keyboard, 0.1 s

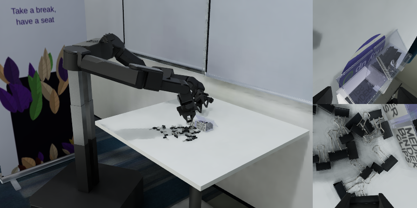R 181 712 1692, 19 92 34, 95 -26 18, 24. L 293 744 1950, 13 56 -82, 50 -75 -44, 60. Camera 802, 0 34 94, 100 0 0

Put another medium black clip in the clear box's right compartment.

R> d11 r1 w4 q3 l3 x5
